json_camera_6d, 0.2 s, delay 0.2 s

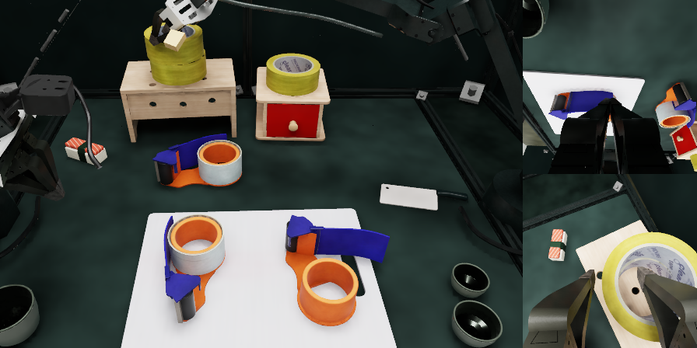R -179 -255 768, -73 35 58, 29 -60 74, 44. L -269 20 549, 42 65 63, -15 -64 76, 0. Camera 510, 2 -77 -63
{"right": {"position": [-0.179, -0.255, 0.768], "rotation": [-0.612, -0.716, -0.338, 0.295, -0.602, 0.742], "gripper": 0.044}, "left": {"position": [-0.269, 0.020, 0.549], "rotation": [-0.893, 0.417, 0.168, -0.154, -0.636, 0.756], "gripper": 0.000}}

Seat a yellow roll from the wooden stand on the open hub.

{"right": {"position": [-0.181, -0.245, 0.770], "rotation": [-0.624, -0.711, -0.324, 0.291, -0.597, 0.747], "gripper": 0.039}, "left": {"position": [-0.268, 0.020, 0.549], "rotation": [-0.893, 0.418, 0.167, -0.156, -0.635, 0.756], "gripper": 0.000}}
